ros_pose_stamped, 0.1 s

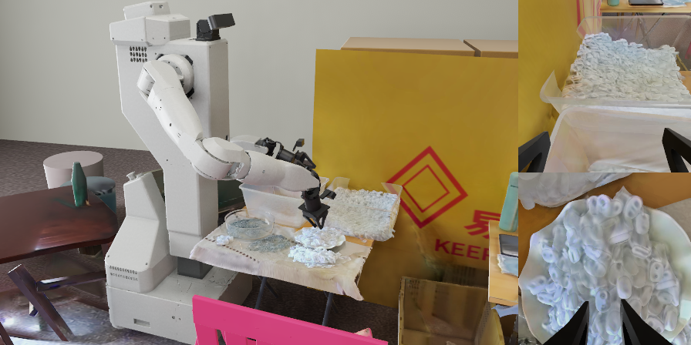R 547 -54 71, 16 29 -95, 87 -50 0, 25. L 441 247 181, 93 1 -37, 0 -100 -1, 89. Camera 893 -1730 902, -31 89 -34, 94 33 0
right_pose: {position: {x: 0.5466, y: -0.0540, z: 0.0714}, orientation: {x: -0.853, y: -0.495, z: -0.143, w: 0.084}}
right_gripper: {position: 0.0246}
left_pose: {position: {x: 0.4413, y: 0.2469, z: 0.1808}, orientation: {x: -0.827, y: 0.003, z: -0.562, w: 0.005}}
left_gripper: {position: 0.0892}

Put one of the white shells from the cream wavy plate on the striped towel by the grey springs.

right_pose: {position: {x: 0.5458, y: -0.0551, z: 0.0653}, orientation: {x: -0.853, y: -0.495, z: -0.142, w: 0.084}}
right_gripper: {position: 0.0248}
